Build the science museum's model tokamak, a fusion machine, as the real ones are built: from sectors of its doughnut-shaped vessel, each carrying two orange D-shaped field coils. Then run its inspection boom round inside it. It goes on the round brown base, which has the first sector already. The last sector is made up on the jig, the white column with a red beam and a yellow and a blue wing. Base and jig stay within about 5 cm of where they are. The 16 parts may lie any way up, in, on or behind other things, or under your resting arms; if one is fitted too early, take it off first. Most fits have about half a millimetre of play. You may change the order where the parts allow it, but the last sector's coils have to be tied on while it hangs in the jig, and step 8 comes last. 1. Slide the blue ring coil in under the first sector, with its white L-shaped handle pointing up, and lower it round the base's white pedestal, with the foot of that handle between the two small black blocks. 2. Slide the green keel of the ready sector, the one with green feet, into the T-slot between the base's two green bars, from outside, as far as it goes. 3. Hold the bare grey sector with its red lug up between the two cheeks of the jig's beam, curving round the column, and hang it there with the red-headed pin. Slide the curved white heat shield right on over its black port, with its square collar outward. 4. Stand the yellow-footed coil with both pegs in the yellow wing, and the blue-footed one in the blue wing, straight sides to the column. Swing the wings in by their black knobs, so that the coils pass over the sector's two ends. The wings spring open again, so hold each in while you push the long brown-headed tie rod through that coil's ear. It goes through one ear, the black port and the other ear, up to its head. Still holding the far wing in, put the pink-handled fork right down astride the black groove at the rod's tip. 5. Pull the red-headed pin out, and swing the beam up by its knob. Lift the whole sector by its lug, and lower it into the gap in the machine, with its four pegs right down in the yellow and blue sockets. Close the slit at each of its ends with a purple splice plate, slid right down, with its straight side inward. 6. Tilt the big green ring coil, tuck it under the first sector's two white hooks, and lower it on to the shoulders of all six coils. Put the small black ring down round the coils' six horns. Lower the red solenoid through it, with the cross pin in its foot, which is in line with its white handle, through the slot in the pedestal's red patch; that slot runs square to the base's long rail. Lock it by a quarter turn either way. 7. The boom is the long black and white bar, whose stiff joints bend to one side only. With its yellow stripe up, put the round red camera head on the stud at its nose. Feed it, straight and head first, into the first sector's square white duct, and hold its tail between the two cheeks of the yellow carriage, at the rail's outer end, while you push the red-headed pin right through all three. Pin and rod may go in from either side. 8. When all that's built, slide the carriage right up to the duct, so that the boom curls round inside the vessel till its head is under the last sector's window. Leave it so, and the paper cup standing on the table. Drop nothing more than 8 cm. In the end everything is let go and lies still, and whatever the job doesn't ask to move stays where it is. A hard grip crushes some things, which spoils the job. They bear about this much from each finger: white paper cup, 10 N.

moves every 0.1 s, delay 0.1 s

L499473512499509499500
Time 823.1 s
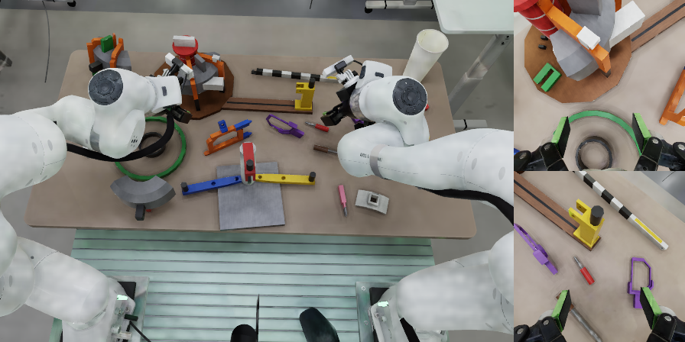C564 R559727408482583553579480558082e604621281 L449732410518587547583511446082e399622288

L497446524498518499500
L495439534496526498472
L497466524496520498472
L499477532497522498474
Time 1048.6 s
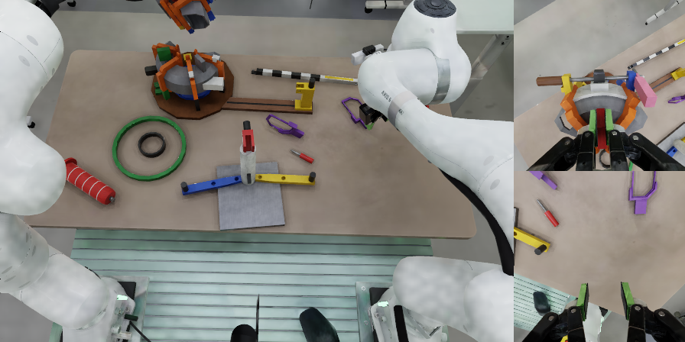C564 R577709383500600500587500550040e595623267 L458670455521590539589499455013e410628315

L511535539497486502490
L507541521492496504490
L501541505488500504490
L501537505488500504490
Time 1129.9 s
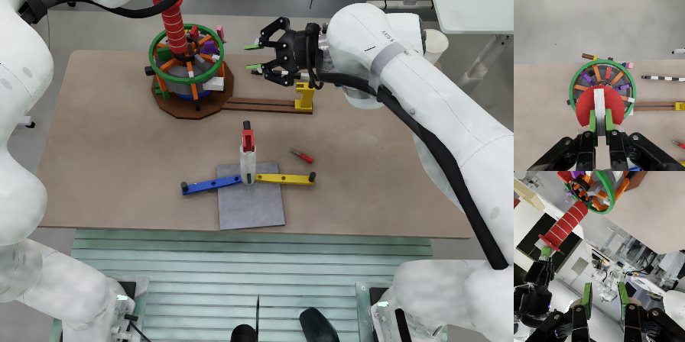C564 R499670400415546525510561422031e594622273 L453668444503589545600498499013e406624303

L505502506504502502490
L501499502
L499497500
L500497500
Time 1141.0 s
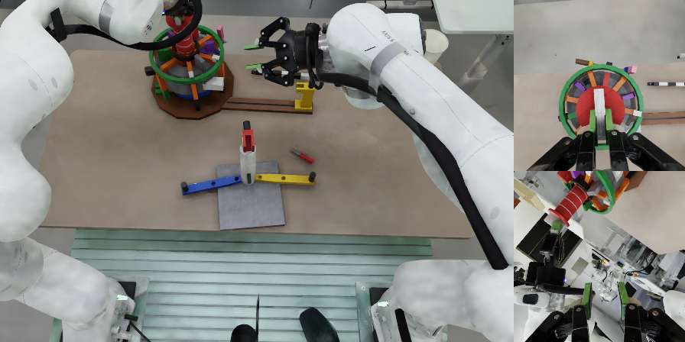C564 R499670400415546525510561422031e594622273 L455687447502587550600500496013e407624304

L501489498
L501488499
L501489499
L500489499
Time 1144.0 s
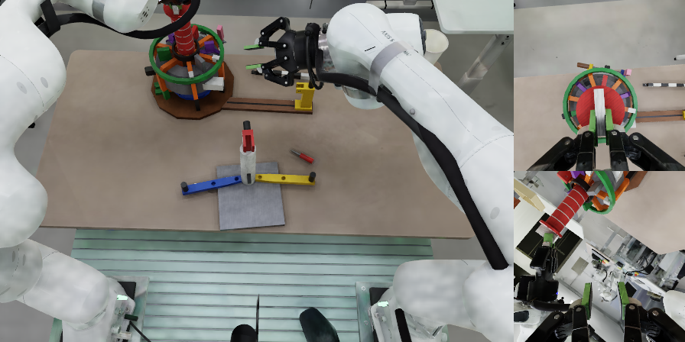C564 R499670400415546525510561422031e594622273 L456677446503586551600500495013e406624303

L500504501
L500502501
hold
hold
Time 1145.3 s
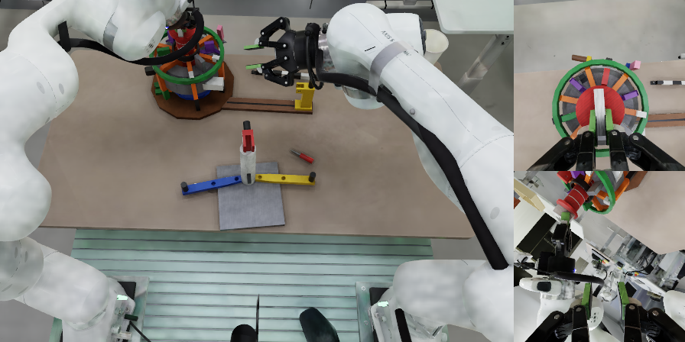C564 R499670400415546525510561422031e594622273 L456697446503586552600500495014e407624305

L500507501
L500507500
L500511500
L500510501
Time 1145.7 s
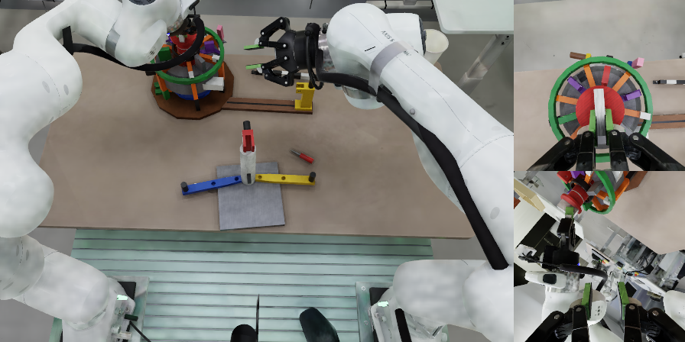C564 R499670400415546525510561422031e594622273 L456701446503586552600500495014e407624306

L499508501
L499507500
L500508500
L500507500
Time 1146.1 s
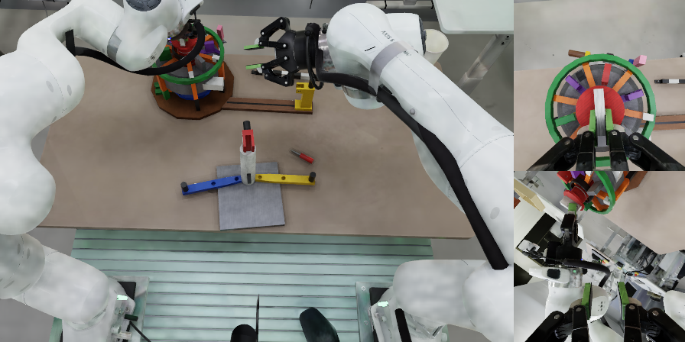C564 R499670400415546525510561422031e594622273 L456704446503585552600500495014e407625307

L500505500
L500502500
hold
hold
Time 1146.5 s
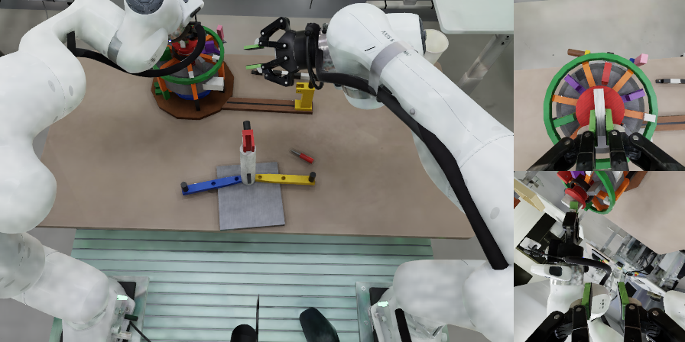C564 R499670400415546525510561422031e594622273 L456706446503585552600500495014e408625307

L500503500
L500506500
L500508500
L500509500
L500508500
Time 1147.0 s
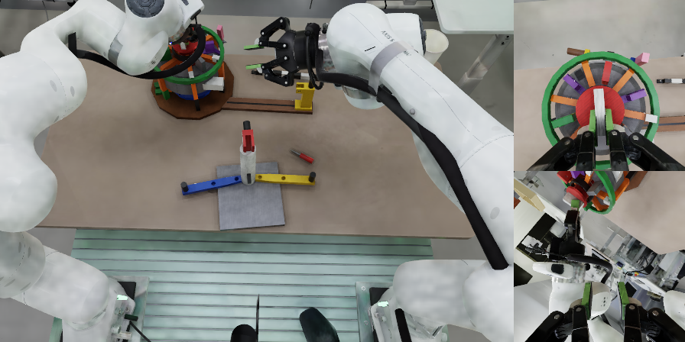C564 R499670400415546525510561422031e594622273 L456708446503585552600500495014e408625308

L499507500
L500509500
L500510500500501501490
L500506500
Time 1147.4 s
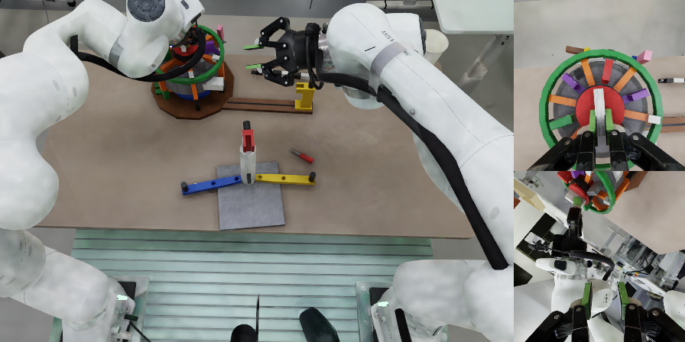C564 R499670400415546525510561422031e594622273 L456710446503585552600500495014e408625309

L500502499
L500502499
L500502499
L500502499
L500502499
L500502499
L500502499
L499501500500510500490
L499501500500520500490
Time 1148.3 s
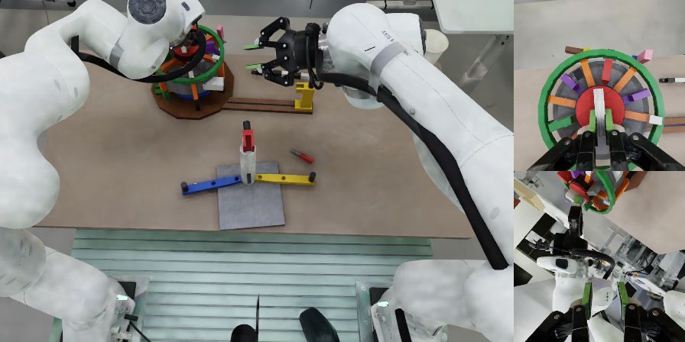C564 R499670400415546525510561422031e594622273 L456711446503585553600501492014e408625309

L499500500500524498490
L499500500500524499490
L499500501500524499490
L499500501499524499490
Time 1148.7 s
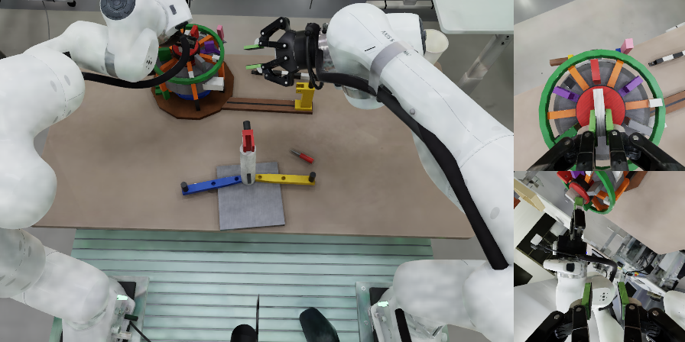C564 R499670400415546525510561422031e594622273 L455711446520585549592502460014e407625309

L500500502499524499490
L500500502499524499490
L500500502499524499490
L500500502499525499490
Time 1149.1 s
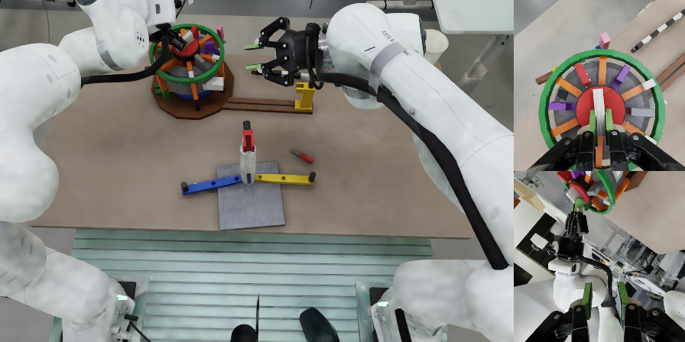C564 R499670400415546525510561422031e594622273 L454711447535585539573502432013e407626311

L500500503499525499490
L501500503499524499490
L501500503499524499490
L501500503499524499490
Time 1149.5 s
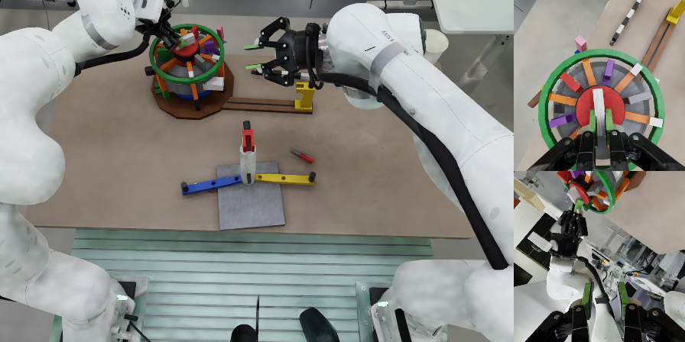C564 R499670400415546525510561422031e594622273 L454711447546585524545501410013e407628317

L501500502499524499490
L501500502500524499490
L501500503500524499490
L502500503499525499490
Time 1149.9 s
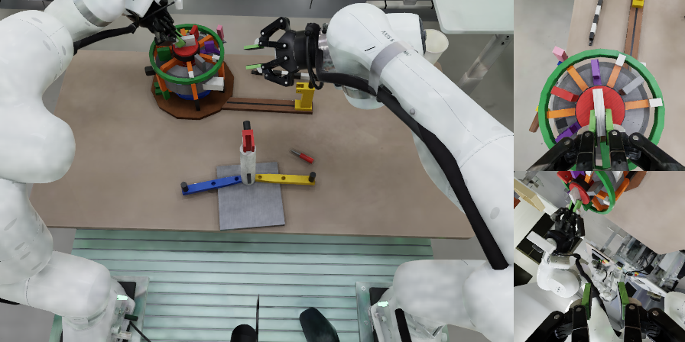C564 R499670400415546525510561422031e594622273 L454711448552585507511501401013e407631326

L502500503499515499490
L502500502499504499490
L502501500
hold
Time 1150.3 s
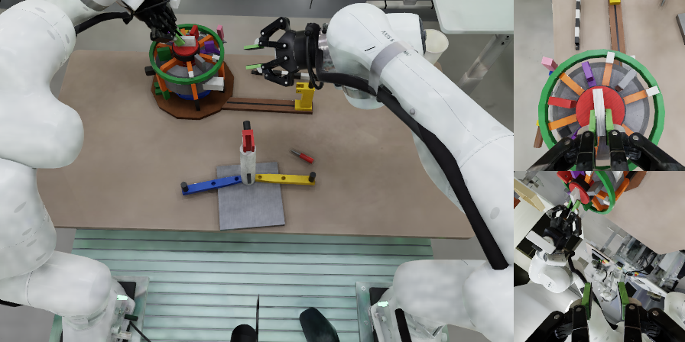C564 R499670400415546525510561422031e594622273 L454711448553585497495500400014e407635332

hold
hold
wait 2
L501500500500500500525
L500500500500500499525
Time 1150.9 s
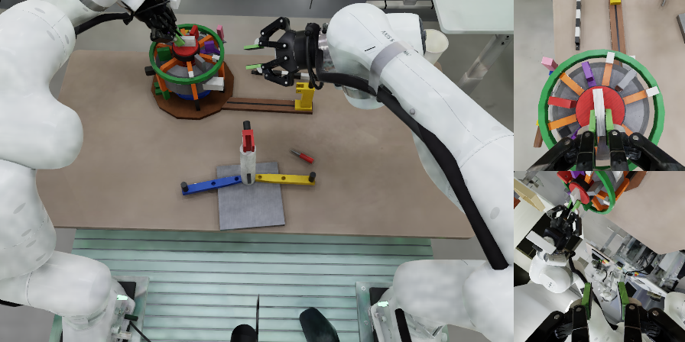C564 R499670400415546525510561422031e594622273 L454711448553585497495500400014e407635332

L500500500500501499524
L499498502501501499515
L500497502501500500506
L500497501
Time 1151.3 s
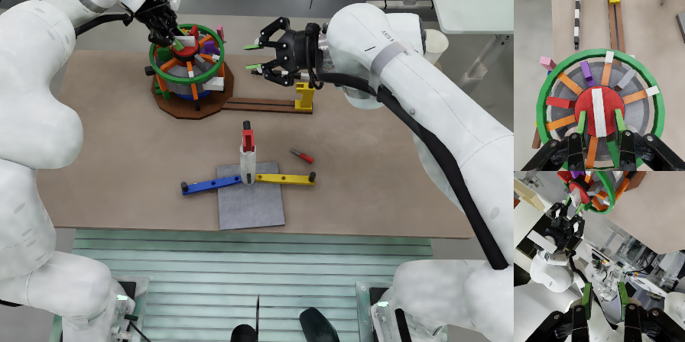C564 R499670400415546525510561422031e594622273 L454711448553585497494500400038e407635332

L500497501
L500497500
L500498500
hold
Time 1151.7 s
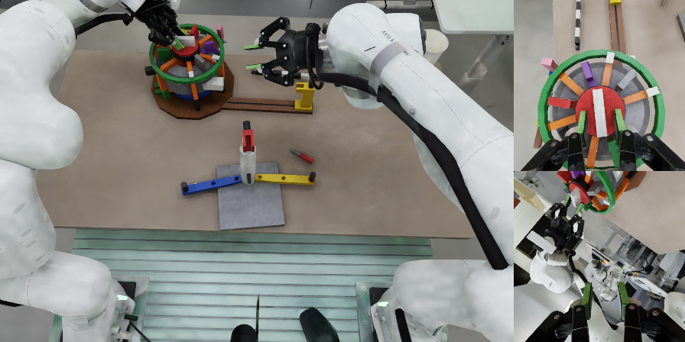C564 R499670400415546525510561422031e594622273 L454711448553585498495501400038e407635332

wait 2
R527503503495505496500 L495492501
R555506506490509491500 L491484501
R571516507489509489500 L484473500
R564525507490508491500 L481468500
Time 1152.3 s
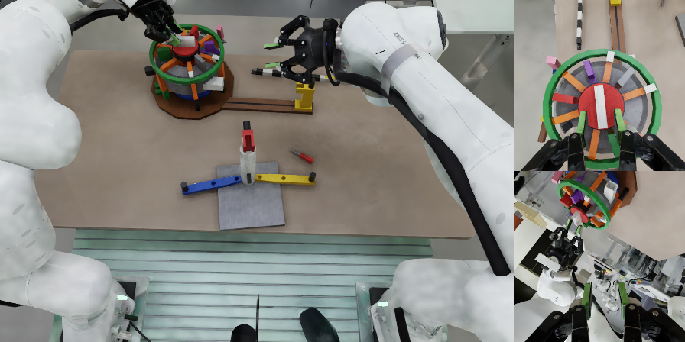C564 R513672402421555528508554416031e594623270 L451706448553585498495501400038e407635331

R561534511491507492506 L488480500
R562532511492507493506 L496494500
R561530510492506493507 L503504500
R560533510492506493500e509497513 L502502502
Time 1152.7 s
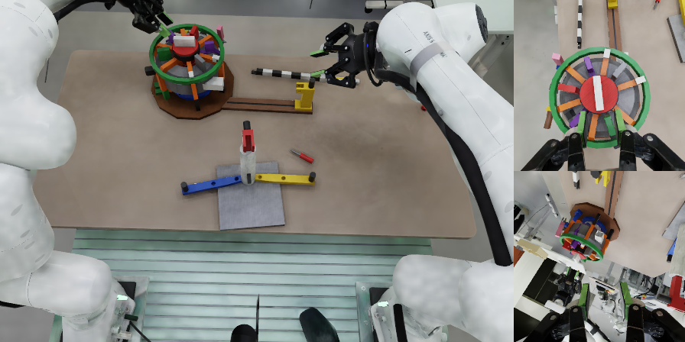C564 R539685406431567528503542409037e594623270 L447700448553585497494500400038e405634330

R559533511492506493505e511496517
R561532512492507493500
R560532511492507493500
R560532511492506493500
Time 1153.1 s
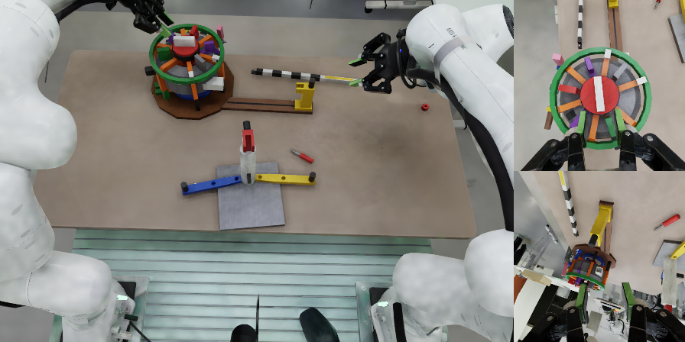C564 R565699411441576526498531405043e597622277 L448700448553585498495501400038e405634331

R561531512493506494500
R561532512492506493500
R560532512492506493500
R559531513492507493500
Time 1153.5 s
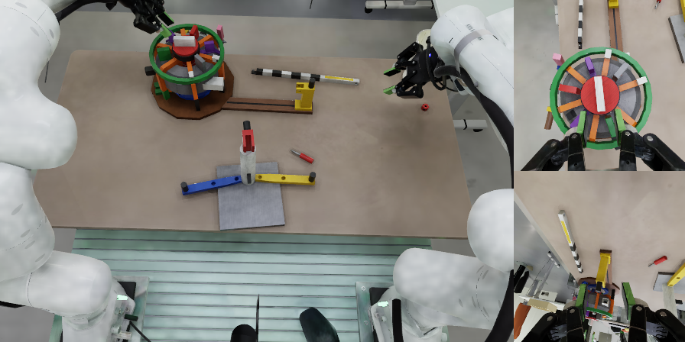C564 R591712415451584523491521403043e601621288 L448700448553585498495501400038e405634331

R560532514492507493500
R560533513492507492500
R558533514492507492500
R558534514491507492500
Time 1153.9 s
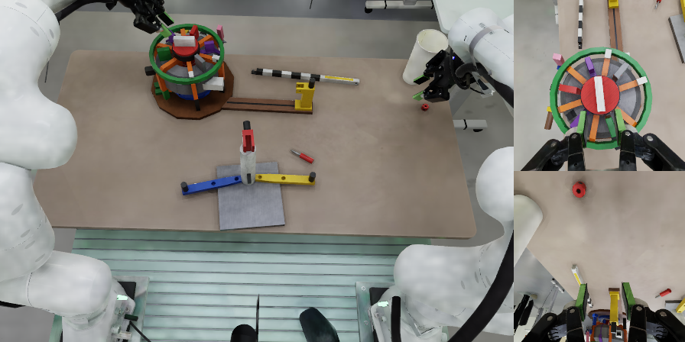C564 R616726420462591517482511402043e608623302 L448700448553585498495501400038e405634331

R548532513491507493500
R538529514492506493500
R519521511495504495500
R509516508496504496500
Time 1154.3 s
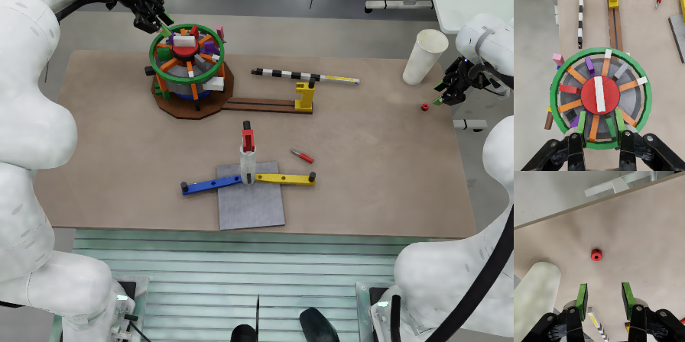C564 R634739425473596509474502403043e615628315 L448700448553585498495501400038e405634331

R502508504498502498500
R501502502
hold
hold
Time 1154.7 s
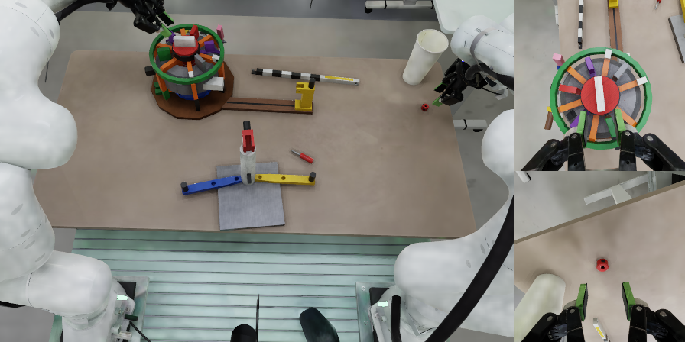C564 R635742427475597507472500404043e616629318 L448700448553585498495501400038e405634331

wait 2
R496512501
R494521503
R493526505
R497514505
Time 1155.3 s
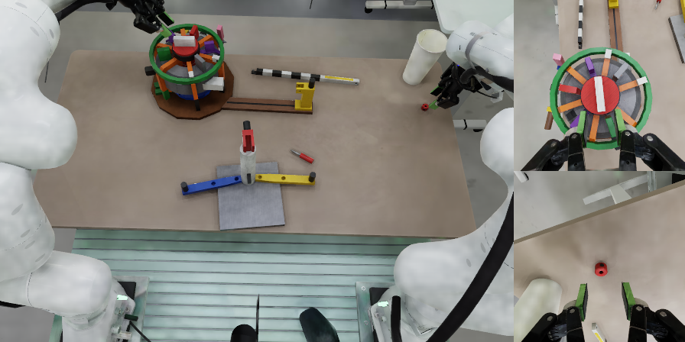C564 R634747427475597507472499404043e616630320 L448700448553585498495501400038e405634331

R498508502
R497508502
R497512502
R497511503
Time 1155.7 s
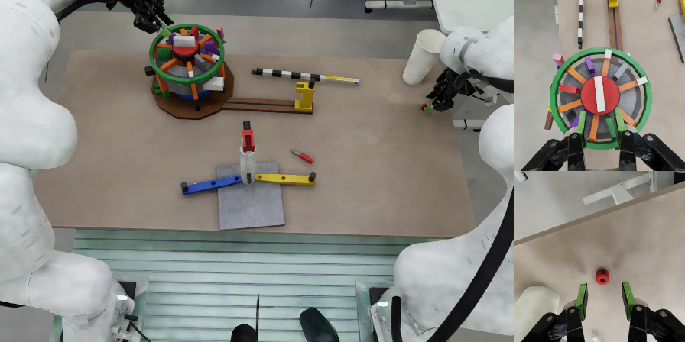C564 R633752428475597507472499404043e617631322 L448700448553585498495501400038e405634331

R498508502
R498504502
R498505502
R498506502
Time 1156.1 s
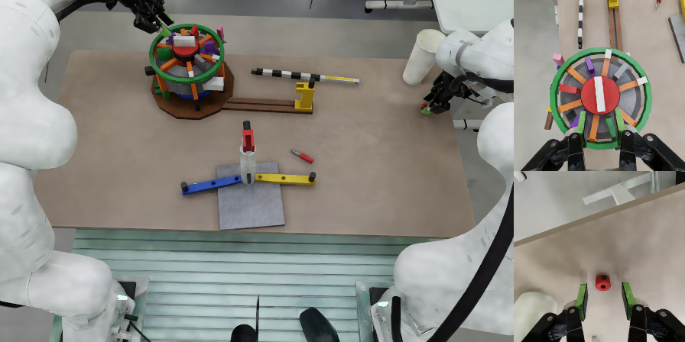C564 R632754428476597507472500404043e617632324 L448700448553585498495501400038e405634331

R498509502
R498506502
R499502502
hold
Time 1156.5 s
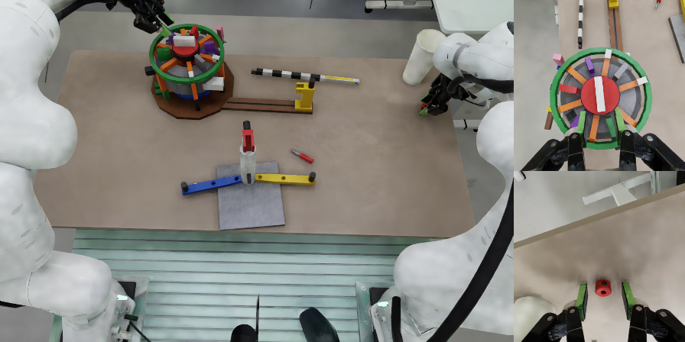C564 R631757428476597507472500404043e618633325 L448700448553585498495501400038e405634331

R499500501501500500460
R499500501501500500460
R499500501501500500460
R500500500500500500468
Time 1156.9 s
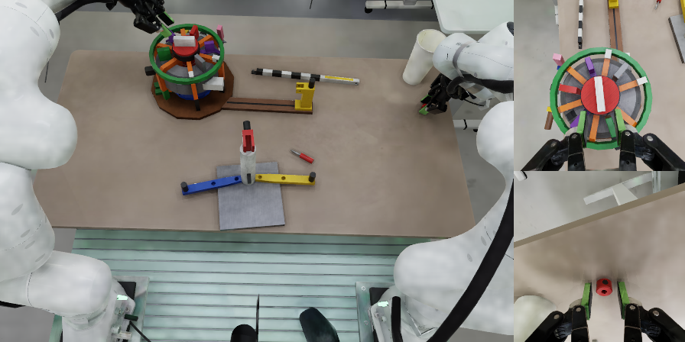C564 R631757429476597507472500404027e618633325 L448700449553585498495501400038e405634331

R500500500500500500477
R500500500500500500480
R500500500500500500480
R500500500500500500480
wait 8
R500492500
R500484500
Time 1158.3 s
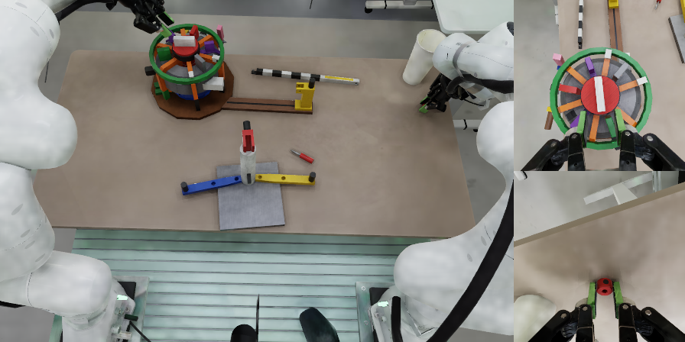C564 R631756429476597508472500404019e617632324 L448700448553585498495501400038e405634331

R500471495
R500466491
R490465472
R480467456500499500490
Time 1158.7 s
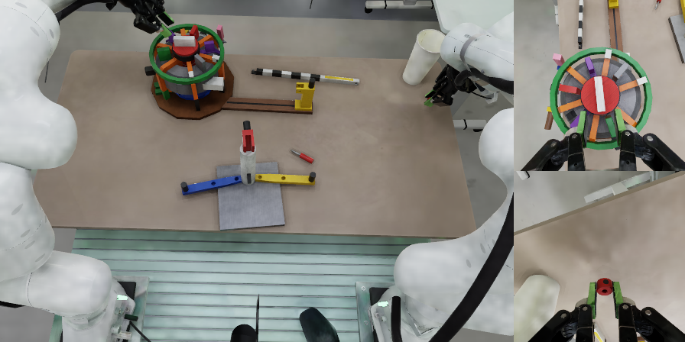C564 R631745426476597508472500404019e615629317 L448700449553585498495501400038e405634331

R456473464500498500490
R439477485
R429487511500498500490
R434492520500498500490
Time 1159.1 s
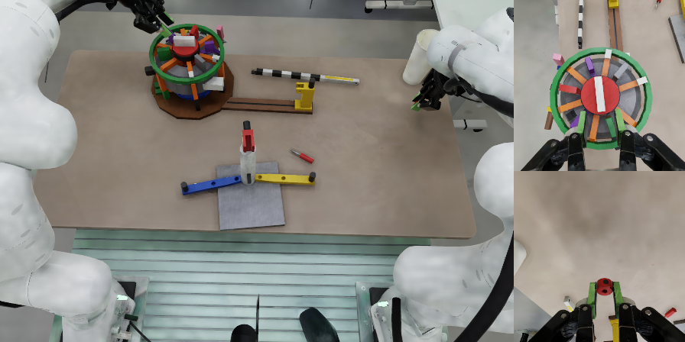C564 R611734416476597507475500403019e606623303 L448700449553585498495501400038e405634331

R438493527500498500490
R437495530
R437495532500498500490
R438495533
